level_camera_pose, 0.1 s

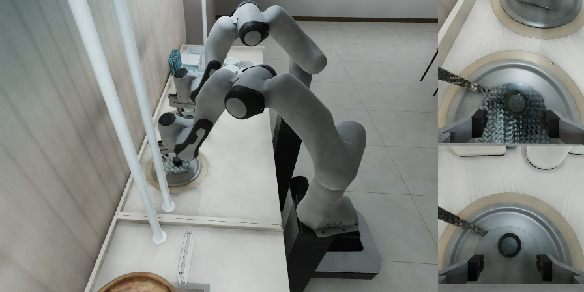R -186 953 1266, 3 98 22, 99 1 -16, 61. L -225 953 922, -4 97 25, 99 0 17, 61. Camera 1031, -1 70 71, 100 1 0
R454738566503598522599501484061 L444738480496597525599500517061

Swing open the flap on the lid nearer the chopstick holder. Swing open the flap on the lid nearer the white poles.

R452741566505597524598499480062 L442741482497597524599499513062
